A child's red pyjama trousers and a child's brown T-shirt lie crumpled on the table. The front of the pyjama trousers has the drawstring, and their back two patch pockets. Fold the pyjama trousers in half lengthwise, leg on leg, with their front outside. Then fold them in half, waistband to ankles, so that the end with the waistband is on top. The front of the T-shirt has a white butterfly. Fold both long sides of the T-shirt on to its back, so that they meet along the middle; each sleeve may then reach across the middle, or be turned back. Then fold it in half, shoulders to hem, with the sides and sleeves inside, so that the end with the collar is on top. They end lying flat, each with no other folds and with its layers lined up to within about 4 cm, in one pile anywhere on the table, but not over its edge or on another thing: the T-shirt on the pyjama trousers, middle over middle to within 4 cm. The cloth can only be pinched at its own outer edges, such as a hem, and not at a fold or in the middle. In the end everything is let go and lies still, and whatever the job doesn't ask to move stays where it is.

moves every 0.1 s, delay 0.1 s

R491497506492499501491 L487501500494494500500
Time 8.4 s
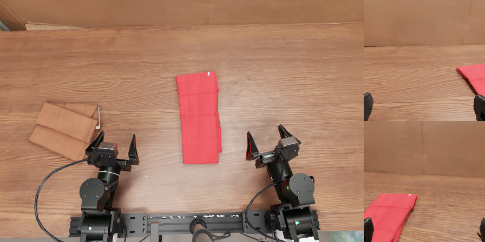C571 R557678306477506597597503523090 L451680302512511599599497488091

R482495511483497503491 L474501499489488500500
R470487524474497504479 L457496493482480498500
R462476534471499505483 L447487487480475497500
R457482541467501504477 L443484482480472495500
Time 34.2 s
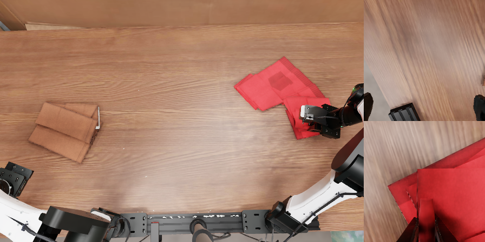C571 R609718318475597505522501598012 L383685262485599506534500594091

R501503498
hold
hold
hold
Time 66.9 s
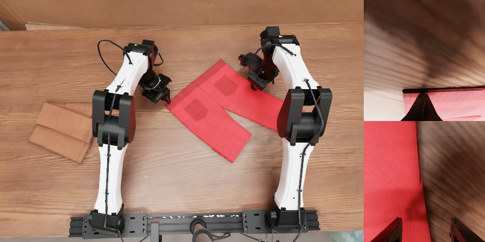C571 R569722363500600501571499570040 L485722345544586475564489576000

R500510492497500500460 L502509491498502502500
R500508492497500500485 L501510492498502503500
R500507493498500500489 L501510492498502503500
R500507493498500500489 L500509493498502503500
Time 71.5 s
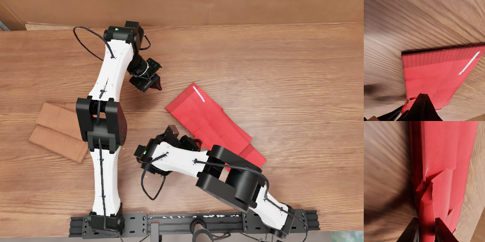C571 R512716305556565551545424548012 L478699349546588485566478572000

R501496503
R501496502 L501503500
R501496502 L501503500
R500496502 L501503500
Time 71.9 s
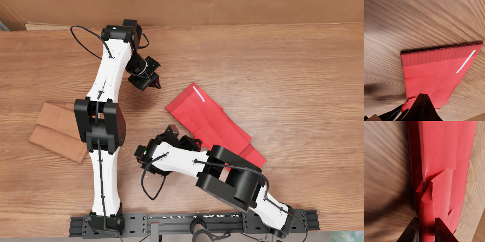C571 R512716306556564552545424546012 L477698349546588486566477572000

R500496501 L501503500
R500496501 L501503500
R499497501 L501503500
R499496501 L501502500
R499497501 L501502500
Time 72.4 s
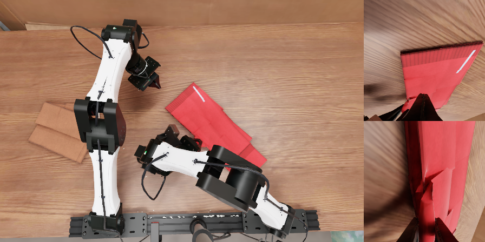C571 R512715306556564552545423546012 L477698349546588486566477572000

R499498500 L501503500
L501503499
L500503499
L500503499
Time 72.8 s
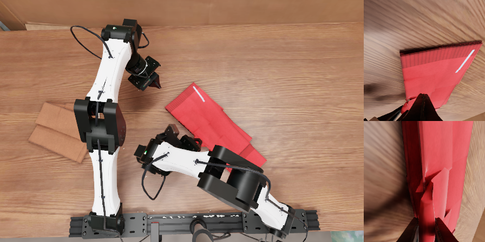C571 R512715306556564552545424546012 L478698349546588486566477572000

L500503499
L500503499
L500503499
L500503499
L500503499
L500503499
R500500500500500500525 L500503499
R500500500500500500525 L500503499
R500500500500500500518 L500503499
L500503499
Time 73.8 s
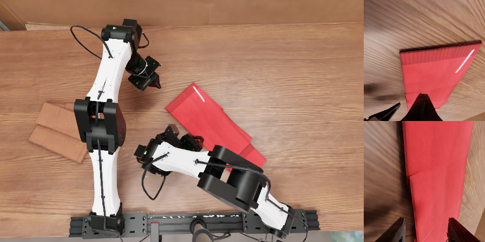C571 R512715306556564552545424546035 L478698349546588486566477572000

L500502499
L500502499
R494496495
R489491489498500501500
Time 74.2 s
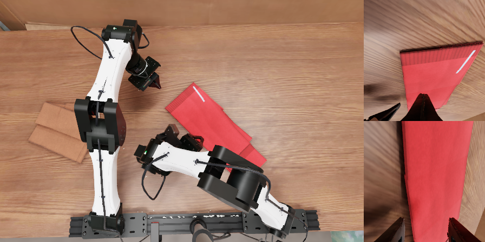C571 R512715306556564552546424546036 L478699349546588486566477572000

R483479486492500510500
R479470484485500518500
R486462487479502523500
R493461490475502525500
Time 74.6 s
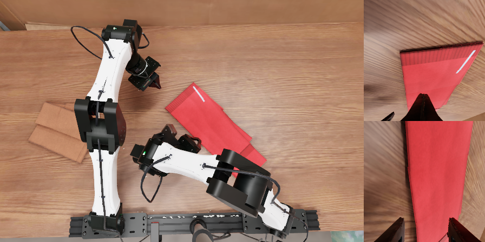C571 R507706302545576547556435551036 L478699349546588486566477572000

R511470497475504524500
R522477501476506523500
R535484505479507522500
R543491506482508521500
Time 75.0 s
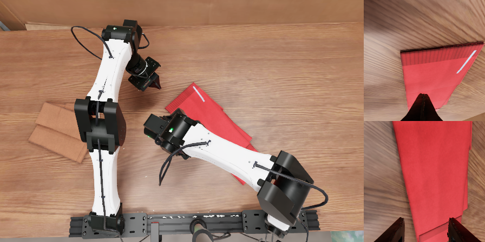C571 R515693306526592528576463553036 L478699349546588486566477572000

R548493507486509521500
R548492507489508522500
R548491506493507523500
R547490506495506524500
